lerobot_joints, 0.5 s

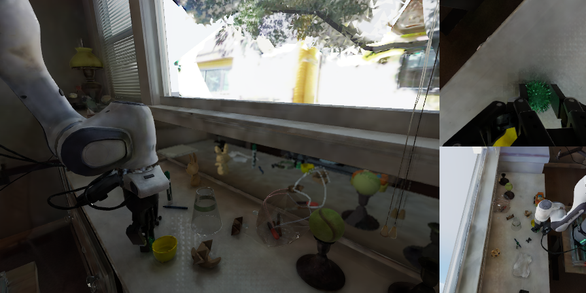R joints 12 -6 -11 -163 -3 157 50, 361 16 18, 0 0 -100, 71 71 0, 30. Camera 208 -444 396, 63 72 -28, 75 -66 -2
{"j1.pos": 12.2, "j2.pos": -6.4, "j3.pos": -11.1, "j4.pos": -163.0, "j5.pos": -3.1, "j6.pos": 156.8, "j7.pos": 49.7, "grip.pos": 34}

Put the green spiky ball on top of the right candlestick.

{"j1.pos": 9.4, "j2.pos": -12.2, "j3.pos": -13.5, "j4.pos": -150.4, "j5.pos": -4.9, "j6.pos": 131.2, "j7.pos": 41.0, "grip.pos": 0}
